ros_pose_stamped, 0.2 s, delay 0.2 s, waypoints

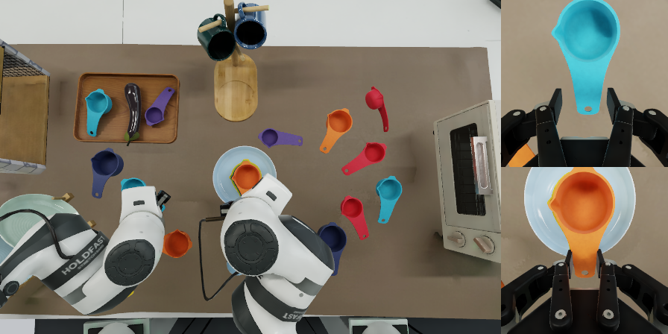R 445 -4 87, 15 2 -99, 8 -100 0, 34. L 432 271 33, 21 27 -94, 76 -64 -2, 55. Camera 461 -5 753, 11 0 -99, 0 -100 0
right_pose: {position: {x: 0.4446, y: -0.0038, z: 0.0872}, orientation: {x: -0.996, y: -0.040, z: -0.073, w: 0.005}}
right_gripper: {position: 0.0340}
left_pose: {position: {x: 0.4319, y: 0.2710, z: 0.0328}, orientation: {x: -0.894, y: -0.414, z: -0.153, w: 0.082}}
left_gripper: {position: 0.0546}

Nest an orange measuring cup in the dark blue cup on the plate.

right_pose: {position: {x: 0.4487, y: 0.0000, z: 0.0726}, orientation: {x: -0.996, y: -0.046, z: -0.074, w: 0.002}}
right_gripper: {position: 0.0000}
left_pose: {position: {x: 0.4401, y: 0.2726, z: 0.0234}, orientation: {x: -0.893, y: -0.413, z: -0.162, w: 0.076}}
left_gripper: {position: 0.0540}
